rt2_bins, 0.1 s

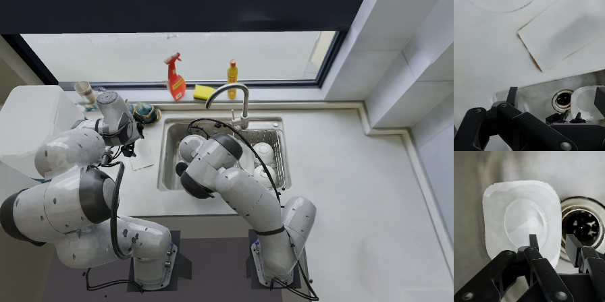R 477 67 86, 50 -19 -84, -84 13 -53, 39. L 410 334 390, 0 0 -100, 97 -25 0, 89. Camera -147 -45 1421, 46 -1 -89, -2 -100 1

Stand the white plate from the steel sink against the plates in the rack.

0 128 128 128 129 129 128 140 128 128 128 128 128 128 1
